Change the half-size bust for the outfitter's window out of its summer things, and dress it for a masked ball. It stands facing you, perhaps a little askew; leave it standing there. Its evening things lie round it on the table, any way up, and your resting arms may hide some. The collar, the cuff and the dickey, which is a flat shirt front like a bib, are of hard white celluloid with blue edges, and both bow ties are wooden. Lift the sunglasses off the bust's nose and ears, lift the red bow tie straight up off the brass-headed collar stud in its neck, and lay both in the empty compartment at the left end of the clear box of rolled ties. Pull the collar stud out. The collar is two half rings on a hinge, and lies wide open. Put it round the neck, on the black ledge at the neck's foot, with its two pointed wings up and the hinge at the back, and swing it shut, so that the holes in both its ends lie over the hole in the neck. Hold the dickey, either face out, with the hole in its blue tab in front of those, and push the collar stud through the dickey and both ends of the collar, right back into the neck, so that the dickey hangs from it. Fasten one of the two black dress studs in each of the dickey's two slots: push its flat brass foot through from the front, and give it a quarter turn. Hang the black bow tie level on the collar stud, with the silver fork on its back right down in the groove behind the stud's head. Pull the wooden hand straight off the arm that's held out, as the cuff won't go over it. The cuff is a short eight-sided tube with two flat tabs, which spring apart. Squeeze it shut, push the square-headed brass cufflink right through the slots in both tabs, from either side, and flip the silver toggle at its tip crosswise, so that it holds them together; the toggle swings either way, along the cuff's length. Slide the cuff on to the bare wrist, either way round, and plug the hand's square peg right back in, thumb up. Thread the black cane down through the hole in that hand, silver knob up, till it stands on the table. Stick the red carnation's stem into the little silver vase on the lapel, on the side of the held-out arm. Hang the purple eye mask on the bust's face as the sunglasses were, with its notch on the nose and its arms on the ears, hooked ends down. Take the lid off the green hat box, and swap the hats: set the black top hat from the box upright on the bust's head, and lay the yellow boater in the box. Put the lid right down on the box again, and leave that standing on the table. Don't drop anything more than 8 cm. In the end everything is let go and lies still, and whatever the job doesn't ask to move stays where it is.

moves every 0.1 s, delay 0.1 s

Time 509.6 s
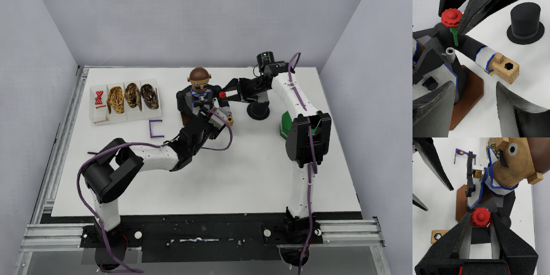C560 R522695407433572519485462591025 L516702390552510585581526447049

R494490496496499508490 L504512495499504502500
R493492496497497508490 L503509496499503502500
R492493496498497507490 L502503498
R491495496498497507490
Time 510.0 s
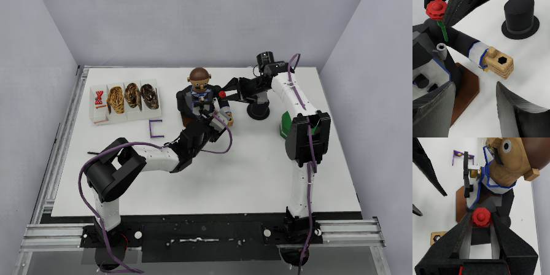C560 R522696408432571518487464592025 L517705388555512583578527444049

R491495496498497507490
R491494495498497507490
R493494494497497507490
R493494493497497507490
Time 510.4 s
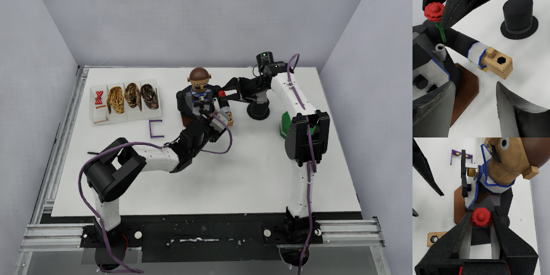C560 R522696409432571519488463592025 L517705388555512583578528444049

R493494492497496507490
R493493492497496506490
R493493491497496506490
R494494492497496506490
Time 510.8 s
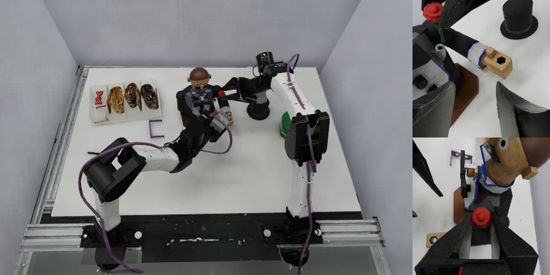C560 R522696409431570519488463592025 L517705388555512583578528444049

R495493493498497505490
R496494494498498504490
R497496495499498502490
R500498497
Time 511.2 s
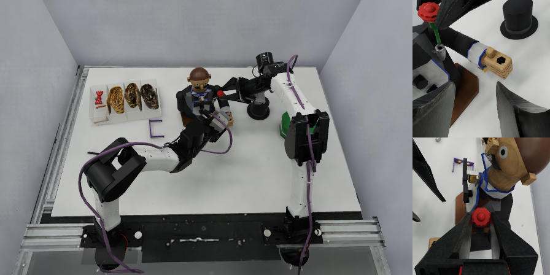C560 R520695407428567516488465593025 L517705388555512583578528444049

hold
hold
hold
hold
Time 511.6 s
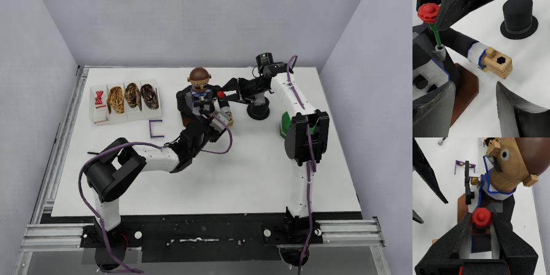C560 R520695407427567514487466593025 L517705388555512582578528444049

hold
hold
hold
hold
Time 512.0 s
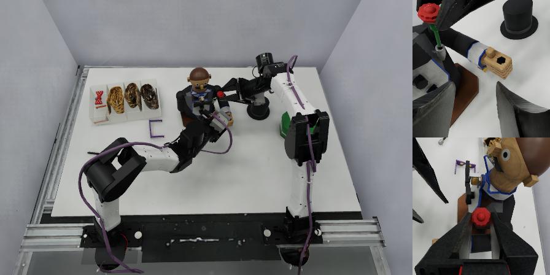C560 R520695407427567514487466593025 L517705388555512582578528444049

hold
R501499502
R500499503501502500490
R500499504502502500490
R500501504503503500490
R500502504503503500490
R500503503502503500490
R500499502502504500490
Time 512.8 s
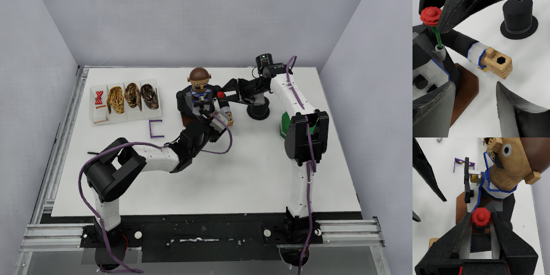C560 R520696407427567516487464592025 L517705388555512582578528444049

R500497501502503500490
R501496499501503500490
R501495499501503500490
R501495499
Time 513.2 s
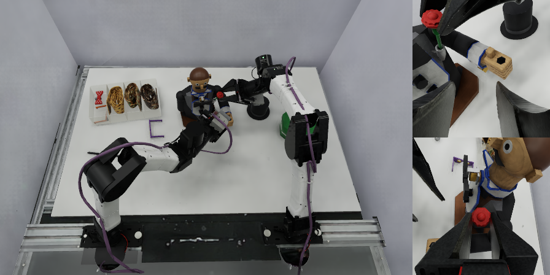C560 R520697408427566517488463592025 L517705388555512582578528444049

R501495499
R501495500
R501496500
R500498500
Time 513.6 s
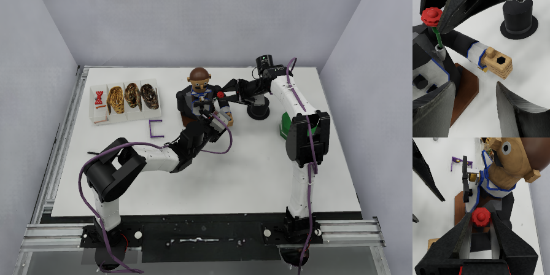C560 R520696408428567519490463592025 L517705388555512582578528444049

hold
hold
hold
hold
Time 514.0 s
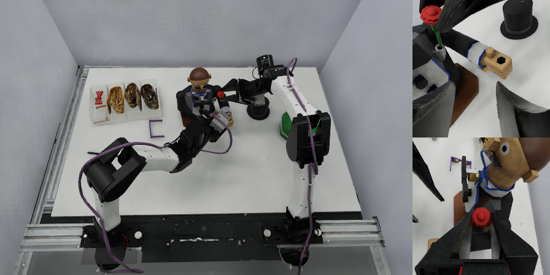C560 R520696408428567520490463592025 L517705388555512582578528444049

R499501500
R498502501
R498504501
R497505501
R498505501
R498505501
R499505501
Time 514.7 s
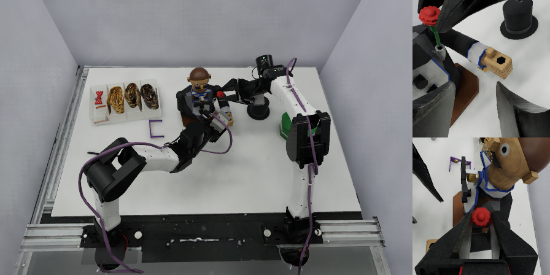C560 R520696408428566520490462592025 L517705388555512582578528444049

R499505501
R499505501
R499505501
R499505501
R499505501
R499505501
R499505501
R499504501
R499504501
R499504500
R499506501
R498507502
R498509502
R497511502
R498511503
R498509503
R499504502
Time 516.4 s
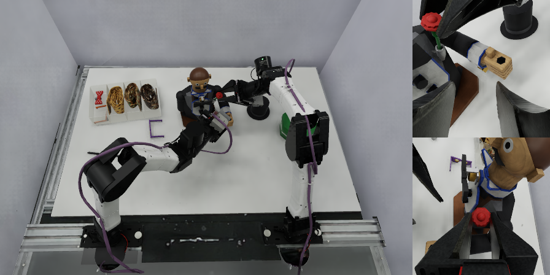C560 R519698408427566519490463592025 L517705388555512582578528444049

hold
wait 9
R500502501
R500503502
R499506503
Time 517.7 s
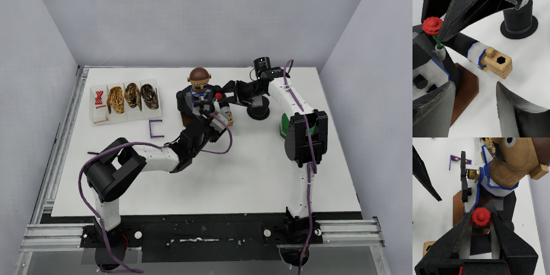C560 R519699409428566519490463592025 L517705388555512582578528444049

R498507504
R498510504
R497512505
R497511505
